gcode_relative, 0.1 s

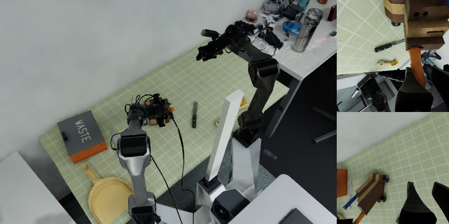R 371 -343 232, 50 29 -82, -23 -87 -45, 33. L 270 -48 166, 7 -80 -60, 72 -37 58, 34. Camera -321 443 1147, 47 -39 -79, -64 -77 0

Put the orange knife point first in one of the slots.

T1 G91 G1 X0.0 Y0.0 Z0.0 A0.0 B0.0 C0.0 S33.0
T2 G91 G1 X-0.1 Y1.9 Z1.2 A0.0 B0.0 C0.0 S34.9
